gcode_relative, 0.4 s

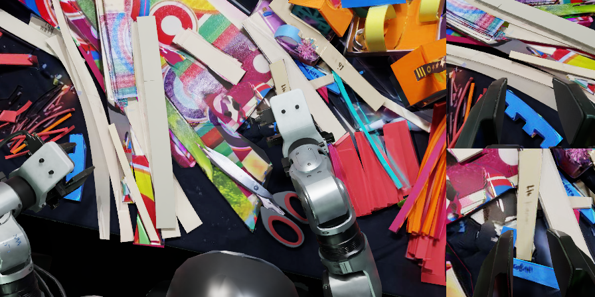R 355 -27 53, 65 23 -73, 49 -86 16, 27. L 206 275 84, 65 -41 -64, -61 -78 -13, 40. Camera 105 26 953, 19 5 -98, 23 -97 0

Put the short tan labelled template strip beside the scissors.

T1 G91 G1 X4.0 Y1.2 Z-1.2 A-1.1 B0.5 C-1.2 S26.3
T2 G91 G1 X1.5 Y-1.5 Z7.8 A-1.6 B-0.2 C-2.2 S40.4
